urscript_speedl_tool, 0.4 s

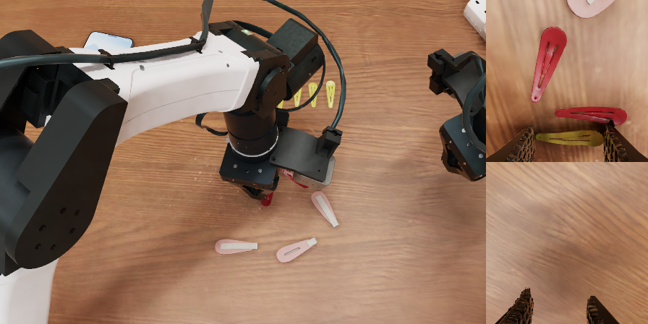R 229 601 295, -8 99 14, 89 0 45, 36. L -16 685 313, 5 100 -2, -25 -1 -97, 44. Camera 699, -5 90 44, 100 6 0

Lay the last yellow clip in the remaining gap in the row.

speedl(in_tool([0.000, 0.000, 0.000, 0.00, 0.00, 0.00]), a=5) # right
rq_move(158) # right
speedl(in_tool([0.010, -0.014, -0.077, 0.16, 0.10, 0.01]), a=5) # left
rq_move(157) # left
